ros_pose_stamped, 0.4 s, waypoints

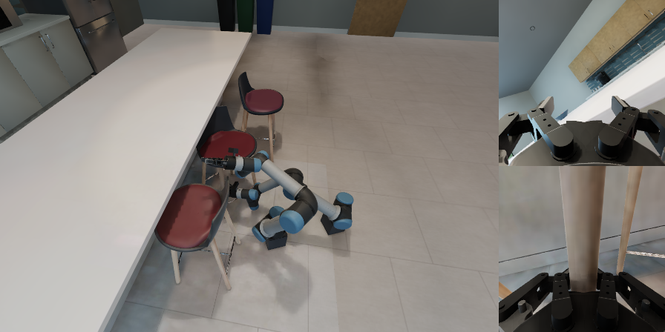R 352 591 280, 51 82 -26, 81 -56 -15, 15. L 53 665 918, 3 94 33, 79 18 -58, 85. Camera -834 661 1746, 68 -17 -71, -25 -97 0
right_pose: {position: {x: 0.3517, y: 0.5914, z: 0.2797}, orientation: {x: -0.724, y: -0.329, z: -0.507, w: 0.333}}
right_gripper: {position: 0.0150}
left_pose: {position: {x: 0.0527, y: 0.6651, z: 0.9176}, orientation: {x: -0.523, y: -0.246, z: -0.368, w: 0.728}}
left_gripper: {position: 0.0849}

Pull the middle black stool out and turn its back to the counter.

right_pose: {position: {x: 0.3374, y: 0.5807, z: 0.2855}, orientation: {x: -0.719, y: -0.334, z: -0.505, w: 0.341}}
left_pose: {position: {x: 0.0525, y: 0.6651, z: 0.9175}, orientation: {x: -0.524, y: -0.246, z: -0.368, w: 0.728}}
left_gripper: {position: 0.0847}
